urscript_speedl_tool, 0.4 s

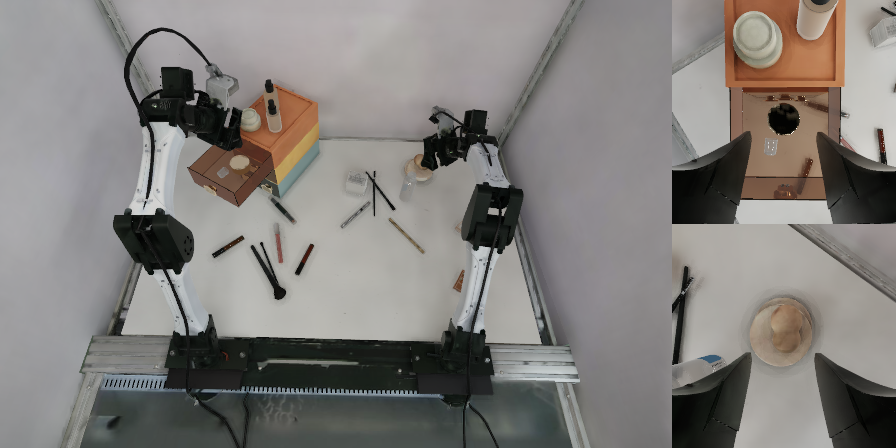R 313 889 785, -45 65 61, 82 1 58, 62. L -267 701 683, 38 68 62, 85 0 -52, 67. Camera 989, 1 86 52, 100 -1 0

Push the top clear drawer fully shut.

speedl(in_tool([0.000, 0.002, 0.001, 0.00, 0.00, 0.00]), a=5) # right
rq_move(69) # right
speedl(in_tool([0.000, 0.000, 0.000, 0.00, 0.00, 0.00]), a=5) # left
rq_move(57) # left
